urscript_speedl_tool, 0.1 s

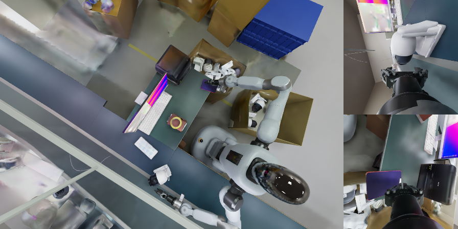R 325 1482 422, -57 80 20, -76 -61 25, 8. L -140 1378 -541, -86 24 45, 14 96 -26, 101. Camera 1528, 0 100 8, 100 0 0

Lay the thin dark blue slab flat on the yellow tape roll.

speedl(in_tool([0.002, -0.132, -0.135, -1.08, 0.03, 0.02]), a=5) # right
rq_move(204) # right
speedl(in_tool([0.000, 0.000, 0.000, 0.00, 0.00, 0.00]), a=5) # left
rq_move(0) # left
